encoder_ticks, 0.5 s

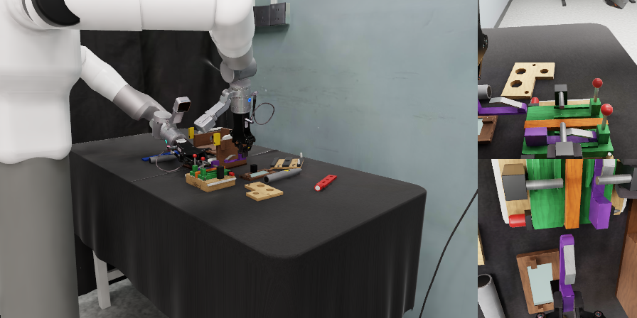R joints 90 28 -111 -74 -25 -34 45, 514 -108 77, 19 17 -97, 0 98 18, 10. L joints -66 27 113 -61 -65 -28 -39, 409 -48 47, -1 -95 -31, -100 1 0, 16. Camera -209 -975 360, 61 75 -26, 77 -63 -1
3074,2372,788,1206,1767,1666,2564,10,1295,2353,3339,1352,1305,1733,1607,16

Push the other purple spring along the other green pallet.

3071,2406,779,1151,1751,1693,2560,0,1295,2353,3339,1352,1305,1733,1607,0
